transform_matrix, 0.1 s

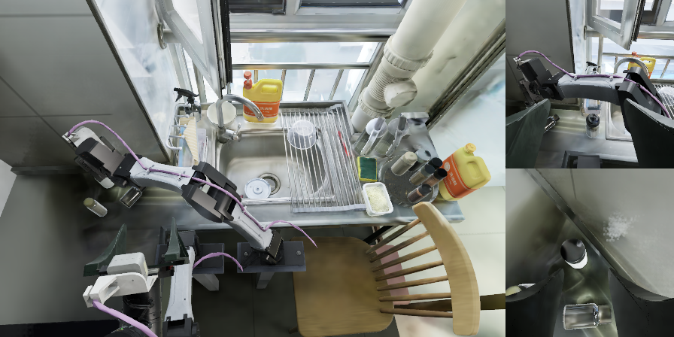R 268 414 171, 55 69 -47, 79 -62 1, 52. L -38 131 459, 98 11 18, 11 -99 0, 87. Camera -193 -47 962, 48 -3 -88, -3 -100 2
right matrix: 0.288 0.785 0.548 0.268 0.373 -0.619 0.691 0.414 0.882 0.006 -0.472 0.171; gripper: 0.052
left matrix: -0.179 0.107 0.978 -0.038 -0.021 -0.994 0.105 0.131 0.984 -0.002 0.180 0.459; gripper: 0.087

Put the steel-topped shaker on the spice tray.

right matrix: 0.278 0.813 0.512 0.263 0.395 -0.583 0.710 0.434 0.876 0.005 -0.483 0.148; gripper: 0.051
